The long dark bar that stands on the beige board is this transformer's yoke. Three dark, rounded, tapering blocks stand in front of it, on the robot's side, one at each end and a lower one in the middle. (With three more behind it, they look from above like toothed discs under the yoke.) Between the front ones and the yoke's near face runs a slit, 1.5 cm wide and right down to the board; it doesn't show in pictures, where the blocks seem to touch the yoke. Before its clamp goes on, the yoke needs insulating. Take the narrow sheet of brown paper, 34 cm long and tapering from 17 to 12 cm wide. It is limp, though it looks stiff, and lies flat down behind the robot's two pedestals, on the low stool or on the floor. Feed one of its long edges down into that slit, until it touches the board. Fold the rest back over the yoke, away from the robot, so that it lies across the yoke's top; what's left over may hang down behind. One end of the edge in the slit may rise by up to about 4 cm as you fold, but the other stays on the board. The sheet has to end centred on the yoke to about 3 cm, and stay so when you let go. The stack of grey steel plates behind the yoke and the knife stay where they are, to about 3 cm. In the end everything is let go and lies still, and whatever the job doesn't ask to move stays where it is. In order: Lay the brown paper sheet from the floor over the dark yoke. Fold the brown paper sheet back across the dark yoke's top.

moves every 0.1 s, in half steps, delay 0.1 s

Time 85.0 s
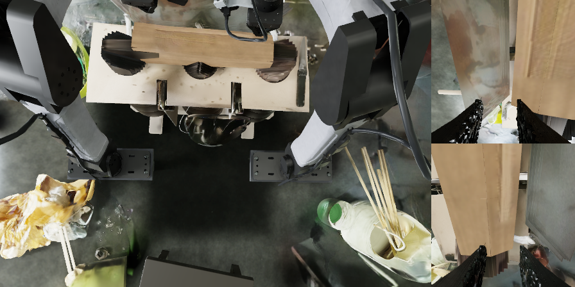C585 R527644327501600496508504600036 L466644339504600506490506401036

R507392471524500494500 L489406431
R509428487519500493500 L491444444
R513462501512502492500 L492480455492500506500
R515472510512502492500 L494492465492498506500
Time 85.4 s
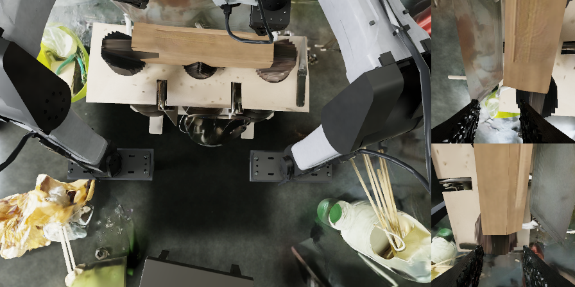C585 R526633321500600500507500600039 L466633335506599509490510401039

R512472513515502492500 L495492469495500506500
R512472516515502492500 L495490472495500506500
R511474515514502494500 L496490475496500504500
R508478512512500495500 L492490482
